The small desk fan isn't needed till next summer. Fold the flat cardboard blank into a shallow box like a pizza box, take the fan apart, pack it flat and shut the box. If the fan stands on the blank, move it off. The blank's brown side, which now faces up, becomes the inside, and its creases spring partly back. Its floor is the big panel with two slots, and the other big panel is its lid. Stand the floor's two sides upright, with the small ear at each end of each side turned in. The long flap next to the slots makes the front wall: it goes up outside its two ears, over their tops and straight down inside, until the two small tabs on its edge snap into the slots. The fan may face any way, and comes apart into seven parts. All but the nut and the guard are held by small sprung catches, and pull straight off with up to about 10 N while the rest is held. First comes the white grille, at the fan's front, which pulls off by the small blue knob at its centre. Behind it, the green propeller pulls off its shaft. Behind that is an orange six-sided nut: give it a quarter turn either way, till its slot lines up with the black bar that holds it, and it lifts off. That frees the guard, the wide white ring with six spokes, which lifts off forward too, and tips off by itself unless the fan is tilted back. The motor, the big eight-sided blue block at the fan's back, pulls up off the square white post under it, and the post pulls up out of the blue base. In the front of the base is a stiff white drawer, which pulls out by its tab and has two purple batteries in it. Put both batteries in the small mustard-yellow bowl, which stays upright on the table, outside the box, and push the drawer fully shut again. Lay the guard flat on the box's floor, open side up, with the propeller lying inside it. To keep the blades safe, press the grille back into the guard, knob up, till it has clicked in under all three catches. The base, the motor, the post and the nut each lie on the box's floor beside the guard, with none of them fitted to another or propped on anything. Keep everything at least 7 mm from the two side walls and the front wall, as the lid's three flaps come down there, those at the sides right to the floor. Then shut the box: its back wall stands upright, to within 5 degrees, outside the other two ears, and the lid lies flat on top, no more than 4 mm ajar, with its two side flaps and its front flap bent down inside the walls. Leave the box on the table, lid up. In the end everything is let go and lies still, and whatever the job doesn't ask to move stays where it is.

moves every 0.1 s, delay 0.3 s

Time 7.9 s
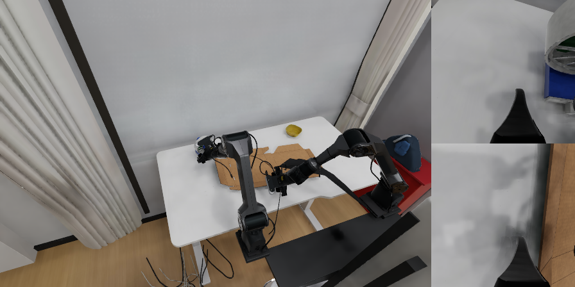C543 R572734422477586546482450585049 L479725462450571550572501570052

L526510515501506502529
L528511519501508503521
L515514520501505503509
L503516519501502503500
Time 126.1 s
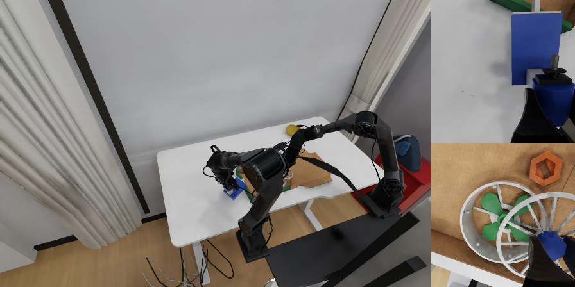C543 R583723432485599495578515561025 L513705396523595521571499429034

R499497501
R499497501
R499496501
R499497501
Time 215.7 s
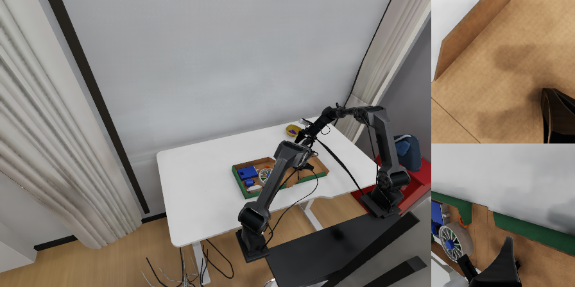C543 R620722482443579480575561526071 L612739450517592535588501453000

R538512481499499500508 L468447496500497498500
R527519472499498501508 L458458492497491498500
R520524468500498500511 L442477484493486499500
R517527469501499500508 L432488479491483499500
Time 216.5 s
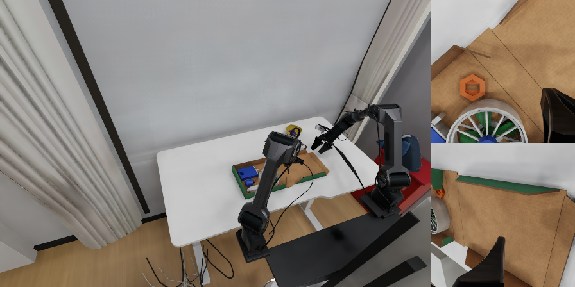C543 R642726472443579478575561526085 L588722441514595528593497464000

R499503500 L430493477492482498500
R499503500 L430494475491482498500
R499502500 L430495474490483498500
L430495473490483498500
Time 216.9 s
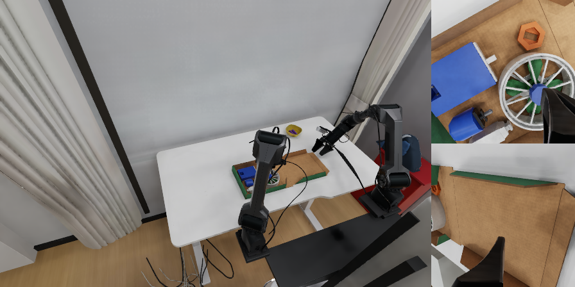C543 R643728471443579479574561527085 L565721434510597520599493486000

L430495473490483498500
L431495472490483498500
L431495472490483498500
L431496471489483498500
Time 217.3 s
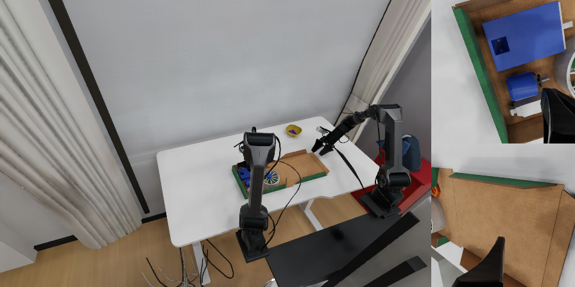C543 R643728471442579480575561526085 L541720427509599512599490508000

L455496479493489499500
L479495489497495499500
L495496496
L499496498
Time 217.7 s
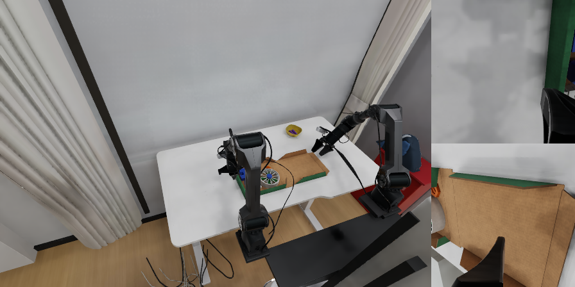C543 R643728471442579480575561526085 L519720418509600503595491529000

L499495499
L500495499
L500496499
L499496500
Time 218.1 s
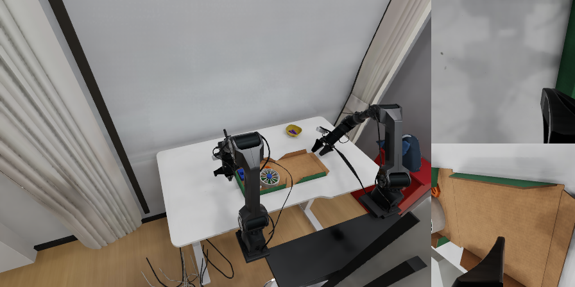C543 R643728471442579480575561526085 L516720417509600501595491531000

L499498501
hold
hold
hold
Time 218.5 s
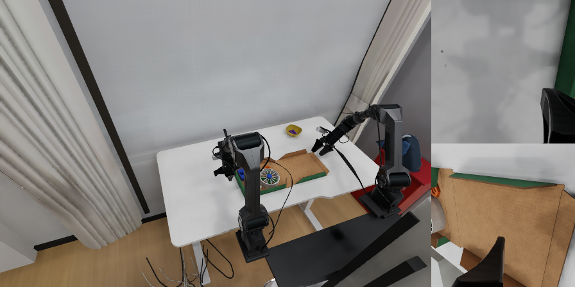C543 R643728471442579480575561526085 L516719416510600501595491531000

R498507499
R496513499
R491513497
R487510495
R485505494
R484503494
R487488495
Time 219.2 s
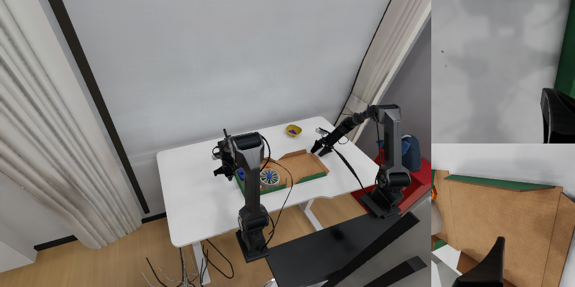C543 R642730471442579481575561526085 L516719417510600501595490531000

R490473497
R490460498
R488455495
R480454489
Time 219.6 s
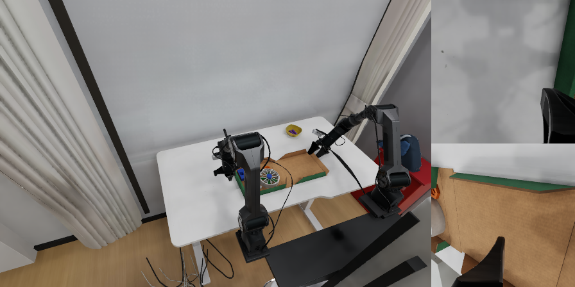C543 R637730469442579481575561526085 L516719417510600501595490531000

R472454486
R465454483498498500500
R462454482498498500500
R459455482
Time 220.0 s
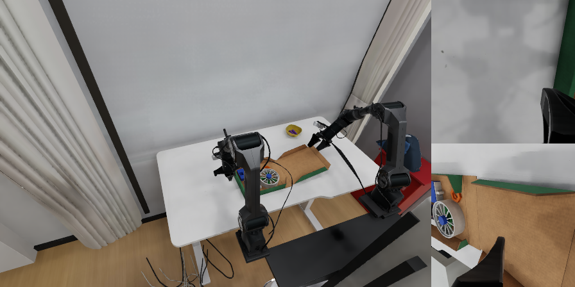C543 R633716470442580484576560526085 L516719417510600501595490531000

R456457482
R452459482
R451460482
R454466484
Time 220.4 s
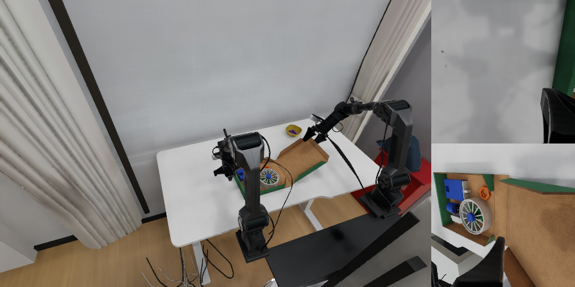C543 R621701465442580483575561526085 L516719417510600501595490531000

R458472485
R463478487
R464481488
R463482488
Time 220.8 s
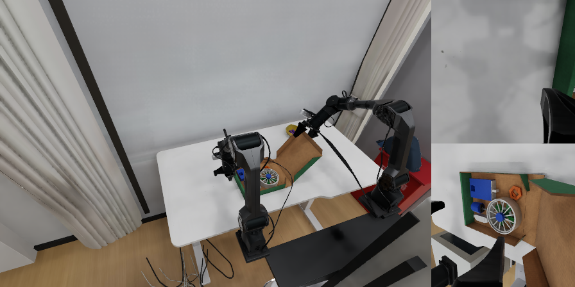C543 R604690460442579482575561526085 L516719417510600501595490531000

R463483489
R461487489
R460491489
R463493490
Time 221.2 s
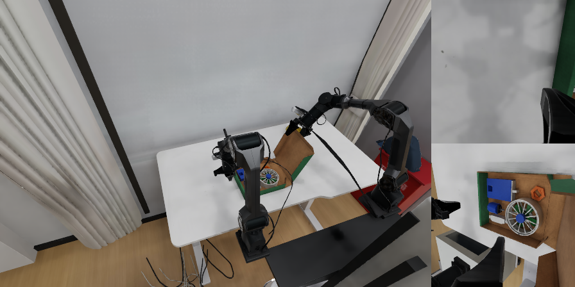C543 R592683456442579481575561526085 L516719417510600501595490531000

R462498490
R460502490
R464505492
R463507492
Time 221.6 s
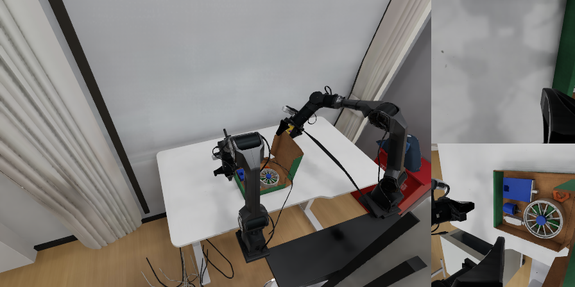C543 R579680452442579480575561526085 L516719417510600501595490531000

R461508492
R466507494
R466512494
R465516494
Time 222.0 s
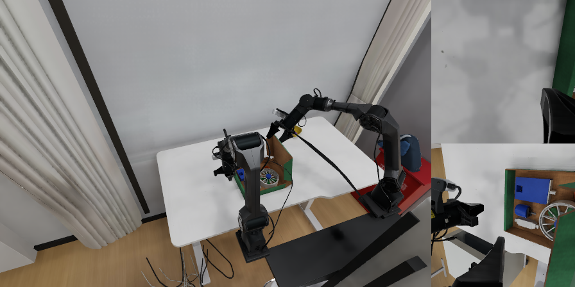C543 R567682447443580479575561526085 L516719417510600501595490531000

R474512497
R474514496
R471516496
R468519496
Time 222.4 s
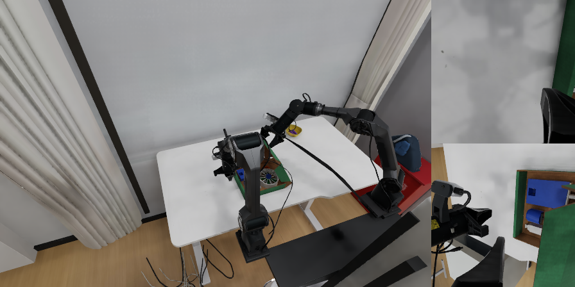C543 R556686444444580479576560526085 L516719417510600501595490531000

R469522495
R473521496
R475520497
R479518498
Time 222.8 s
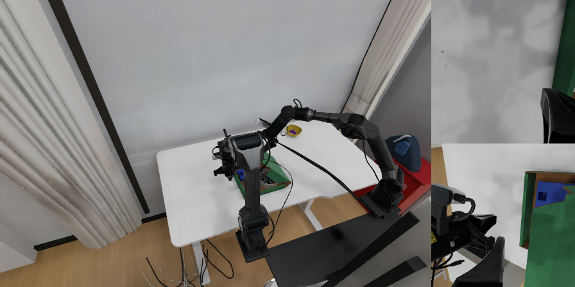C543 R548692441444580479576560526085 L516719417510600501595490531000

R482518499
R485517500
R487516500
R490511501
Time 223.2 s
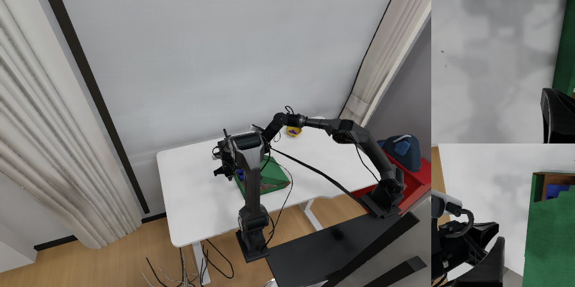C543 R541699439444580479576560526085 L516719417510600501595490531000

R492509502
R493508502
R493508502
R494506502
